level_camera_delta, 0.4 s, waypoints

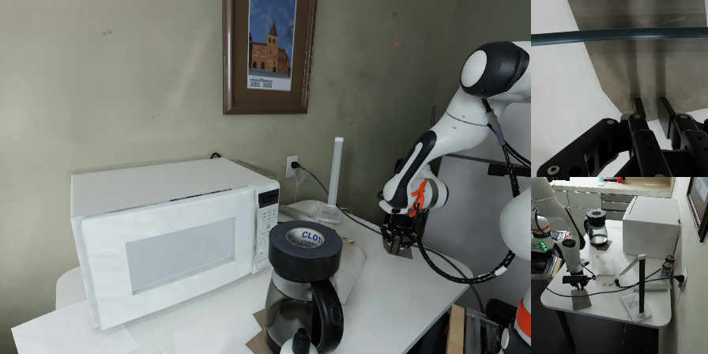R 513 536 853, 1 100 3, 77 2 -64, 20. Camera 551, 1 30 95, 100 -4 0

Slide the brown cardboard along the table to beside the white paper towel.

R482519462496500501499
